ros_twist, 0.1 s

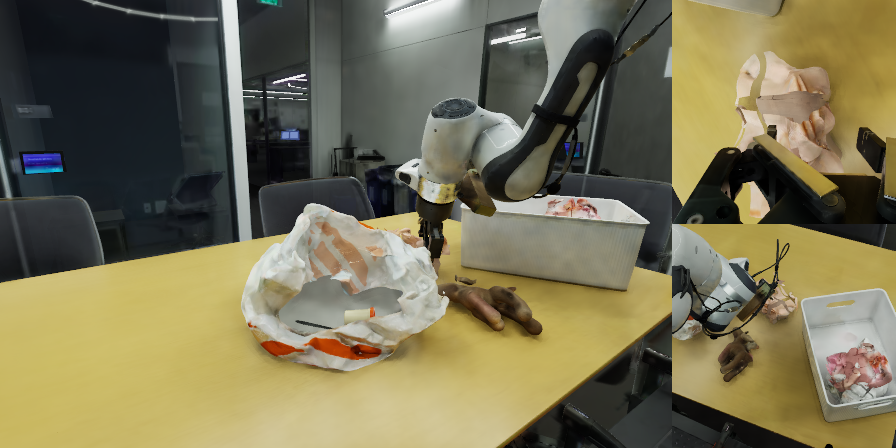R 629 5 83, 41 -24 -88, -77 44 -47, 72. Camera 18 554 351, 86 -44 -26, -46 -89 0

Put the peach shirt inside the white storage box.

twist: {linear: {x: 0.000, y: 0.000, z: 0.000}, angular: {x: 0.00, y: -0.01, z: -0.03}}
gripper: {position: 0.031}
